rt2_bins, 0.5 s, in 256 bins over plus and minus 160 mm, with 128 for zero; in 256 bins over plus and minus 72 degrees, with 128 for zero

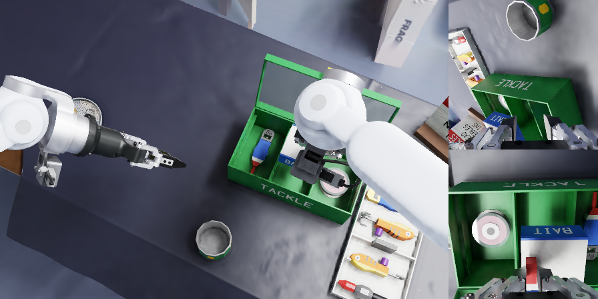R 573 -42 154, 25 -1 -97, 2 100 -1, 12. L 432 191 192, 30 -71 -64, 31 71 -64, 32. Camera 170 -13 1026, 35 15 -92, 38 -92 0

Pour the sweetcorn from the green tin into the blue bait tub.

0 128 127 80 129 128 129 255 128 128 127 128 128 128 167
